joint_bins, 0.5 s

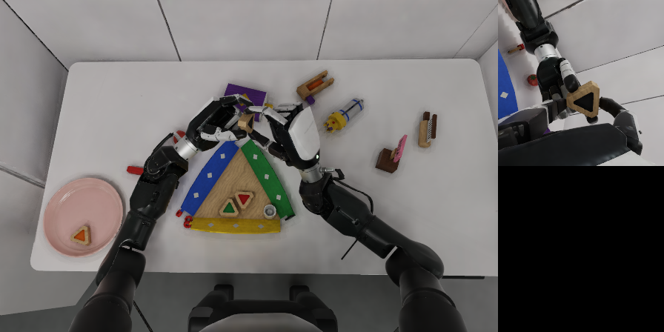R joints -27 -19 51 12 -29 -13 -52, 455 7 212, 38 91 -18, 38 3 92, 41, tips -12 122 172, -10 186 169, -14 119 104, -35 126 109, -55 129 107. L joints -28 16 -22 23 -46 -4 -34, 460 12 210, -40 -80 45, 91 -38 15, 41, tips 3 119 176, 1 182 172, 10 120 106, 31 124 110, 49 127 105. Camera 150 -7 849, 32 2 -95, -2 -100 -3

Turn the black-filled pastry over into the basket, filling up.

128 128 128 128 127 129 129 83 128 128 128 128 128 128 128 128 128 128 128 128 128 128 128 128 128 128 128 128 128 128 167 128 127 128 128 130 128 128 128 128 128 128 128 128 128 128
